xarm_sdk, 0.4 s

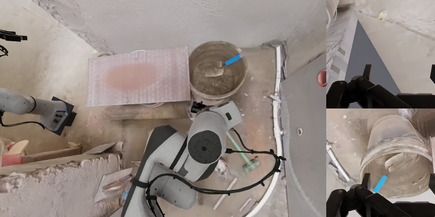R 353 -531 477, 42 3 -91, -4 100 1, 89. L 349 532 501, 49 -1 -87, 0 100 -1, 88. Camera 225 -518 1149, 7 25 -97, 39 -90 -20
right.set_servo_cartesian([353.2, -530.6, 476.7, 179.3, 25.1, -177.9])
right.set_gripper_position(850)
left.set_servo_cartesian([349.1, 531.8, 501.4, -179.1, 29.5, -179.8])
left.set_gripper_position(844)

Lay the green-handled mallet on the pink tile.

right.set_servo_cartesian([394.7, -593.1, 404.8, 183.8, 19.1, -165.3])
left.set_gripper_position(850)
